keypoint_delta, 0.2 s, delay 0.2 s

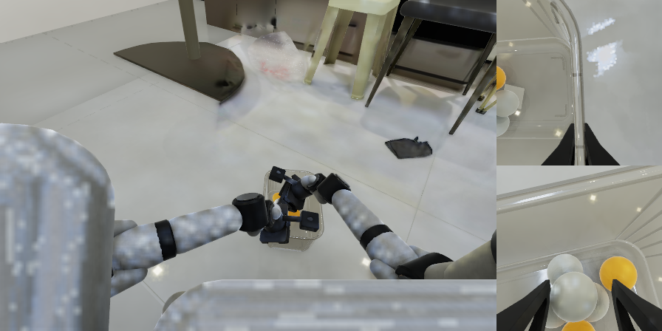R 107 676 487, -54 82 19, 34 0 94, 53. L 96 626 329, 35 94 4, -15 10 -98, 7. Base. Camera 744, 0 72 69, 100 0 0

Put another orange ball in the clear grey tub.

R528411496499500498504496511 L500500500500500505499501495 B500500500
